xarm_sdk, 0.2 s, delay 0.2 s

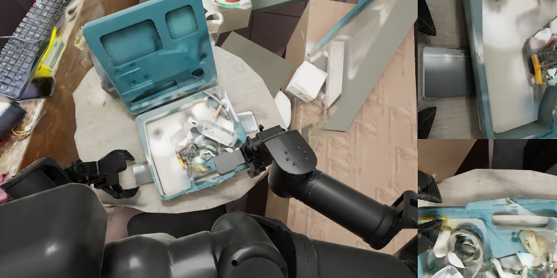R 168 -352 61, -5 6 -100, 99 10 -5, 26. L 252 6 6, -2 -50 -87, -100 3 0, 95. Camera 81 -196 858, 26 -7 -96, -27 -96 0
right.set_servo_cartesian([168.1, -352.3, 60.9, -177.3, -3.5, 95.7])
right.set_gripper_position(238)
left.set_servo_cartesian([251.8, 5.6, 6.0, -180.0, -29.9, -91.9])
left.set_gripper_position(850)

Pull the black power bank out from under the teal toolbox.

right.set_servo_cartesian([168.7, -352.6, 59.1, -176.9, -3.3, 95.7])
right.set_gripper_position(0)
left.set_servo_cartesian([249.6, 3.9, -0.4, -180.1, -30.1, -91.8])
